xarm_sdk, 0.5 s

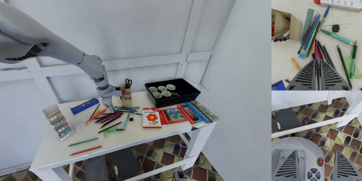R 242 -213 -280, 26 2 -96, 1 -100 -2, 119. L 614 192 63, 15 -5 -99, -97 -22 -14, 14. Base. Camera 55 23 647, 81 0 -59, -1 -100 -1
right.set_servo_cartesian([242.4, -213.5, -279.6, -178.9, -15.3, 0.2])
right.set_gripper_position(842)
left.set_servo_cartesian([613.8, 191.5, 63.4, -172.0, -4.8, -77.8])
left.set_gripper_position(101)
base.move(0.0, 0.0, 0.0)

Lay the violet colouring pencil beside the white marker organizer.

right.set_servo_cartesian([242.2, -213.3, -279.8, -178.9, -15.3, 0.2])
left.set_servo_cartesian([630.5, 157.4, 65.1, -170.1, -5.8, -79.6])
left.set_gripper_position(107)
base.move(-0.1, 0.1, 0.0)
